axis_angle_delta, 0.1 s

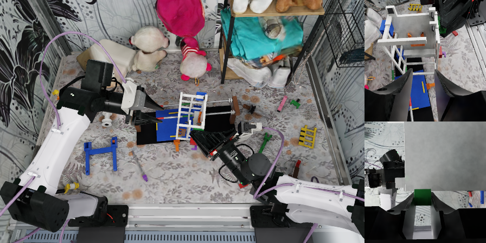R 185 -26 275, 76 62 19, 17 9 -98, 20. L 228 80 313, -5 -96 -28, -96 13 -24, 32. Camera -157 -10 963, 49 3 -87, 1 -100 -3

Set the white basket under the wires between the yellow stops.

right position: 0.2 -0.4 4.2; rotation: 0.93 -0.28 -0.23 7.7; gripper: 0.0
left position: -0.9 -0.4 -0.2; rotation: -0.36 0.77 -0.53 4.1; gripper: 3.2
